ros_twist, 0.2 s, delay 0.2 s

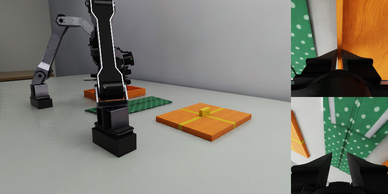R 253 -26 87, 42 -35 -84, -7 91 -41, 33. L 352 101 31, 25 -1 -97, 2 100 -1, 8. Camera -298 -708 260, 70 68 -23, 70 -72 0

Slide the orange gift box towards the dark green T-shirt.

right_twist: {linear: {x: -0.208, y: -0.078, z: -0.038}, angular: {x: 0.40, y: 0.20, z: 1.19}}
right_gripper: {position: 0.032}
left_twist: {linear: {x: -0.019, y: -0.037, z: -0.002}, angular: {x: 0.02, y: -0.05, z: 0.02}}
left_gripper: {position: 0.000}
